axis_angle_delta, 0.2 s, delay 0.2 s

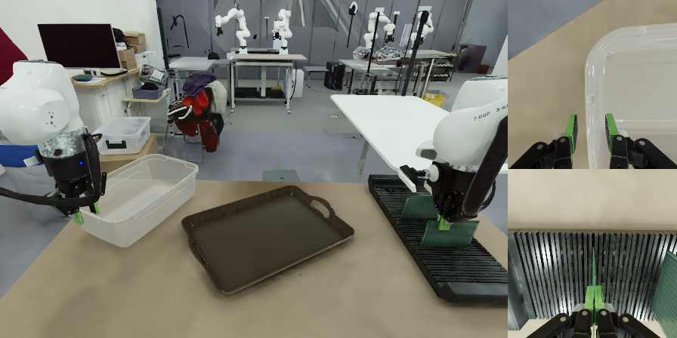R 479 -427 89, 0 -6 -100, 100 -1 0, 3. L 482 428 96, -1 0 -100, 91 -42 -1, 37. Camera -51 24 515, 88 1 -47, 1 -100 1

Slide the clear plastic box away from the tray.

right position: -0.1 -0.5 -0.6; rotation: 1.00 -0.10 -0.01 3.5; gripper: 0.0
left position: 0.0 0.0 -0.1; rotation: 0.08 -0.98 0.20 0.3; gripper: 0.0
